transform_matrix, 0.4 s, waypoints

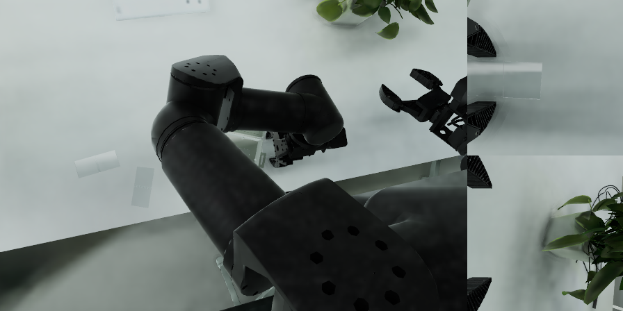R 263 -327 88, 78 22 -59, 27 -96 -1, 105. L 124 48 13, 0 -1 -100, -100 2 0, 57. Camera 134 314 857, -1 -17 -98, -18 -97 17
right matrix: 0.566 0.273 0.778 0.263 0.156 -0.962 0.224 -0.327 0.809 -0.006 -0.587 0.088; gripper: 0.105
left matrix: -0.016 -1.000 -0.004 0.124 -1.000 0.016 -0.005 0.048 0.005 0.004 -1.000 0.013; gripper: 0.057

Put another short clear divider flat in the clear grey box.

left matrix: -0.020 -1.000 0.002 0.126 -1.000 0.020 -0.001 0.049 0.001 -0.002 -1.000 0.007
